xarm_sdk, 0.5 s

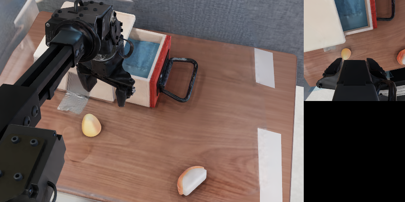R 316 33 119, -1 1 -100, -25 -97 -1, 51. Camera 13 -118 612, 51 13 -85, 25 -97 0
arm.set_servo_cartesian([316.3, 32.6, 118.5, -179.4, 0.5, -14.3])
arm.set_gripper_position(850)

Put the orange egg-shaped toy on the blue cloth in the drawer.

arm.set_servo_cartesian([296.7, 62.1, 96.7, -179.9, 0.6, -18.4])
